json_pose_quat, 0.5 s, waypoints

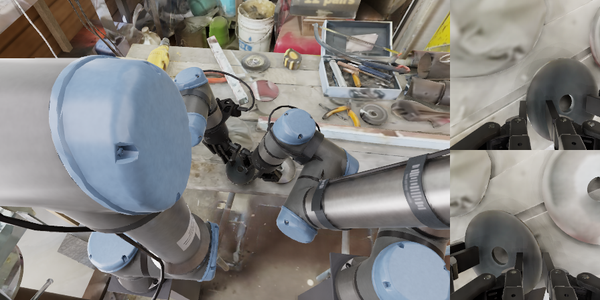R 280 20 34, 13 27 -95, -40 -87 -30, 22. L 317 96 36, -13 -28 -95, -41 -86 31, 21. Camera -114 9 764, 54 12 -83, 13 -99 -6
{"right": {"position": [0.280, 0.020, 0.034], "rotation": [0.149, -0.965, 0.212, -0.035], "gripper": 0.022}, "left": {"position": [0.317, 0.096, 0.036], "rotation": [0.153, 0.964, -0.216, -0.033], "gripper": 0.021}}

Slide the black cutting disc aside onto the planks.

{"right": {"position": [0.280, 0.033, 0.023], "rotation": [0.153, -0.964, 0.212, -0.036], "gripper": 0.021}, "left": {"position": [0.314, 0.106, 0.023], "rotation": [0.153, 0.964, -0.216, -0.034]}}
